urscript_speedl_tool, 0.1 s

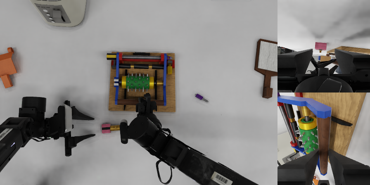R 11 701 139, -24 63 73, -1 75 -66, 19. L -153 732 63, 84 54 6, -13 8 99, 49. Camera 759, 0 97 24, 100 0 0

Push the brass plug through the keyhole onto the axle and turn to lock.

speedl(in_tool([0.000, 0.000, 0.000, 0.00, 0.00, 0.00]), a=5) # right
rq_move(255) # right
speedl(in_tool([0.005, -0.021, 0.000, -0.02, -0.05, 0.25]), a=5) # left
rq_move(111) # left
